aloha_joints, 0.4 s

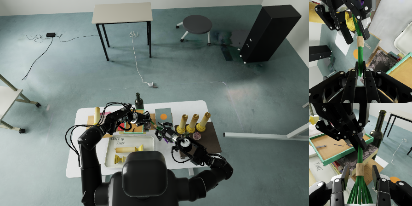R joints 33 -41 47 118 60 -30 8, 415 -88 285, 68 63 -38, 71 -69 12, 45. L joints -116 10 35 -65 -46 -24 27, 460 -37 293, 25 -60 -76, -41 64 -65, 12. Camera -82 -48 1383, 53 -2 -85, -4 -100 0
[-2.024, 0.183, 0.615, -1.135, -0.800, -0.411, 0.472, 0.13, 0.575, -0.712, 0.828, 2.054, 1.045, -0.521, 0.136, 0.52]

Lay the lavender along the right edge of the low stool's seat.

[-2.025, 0.183, 0.615, -1.135, -0.800, -0.411, 0.470, 0.00, 0.595, -0.669, 0.790, 1.993, 1.008, -0.489, 0.117, 0.00]
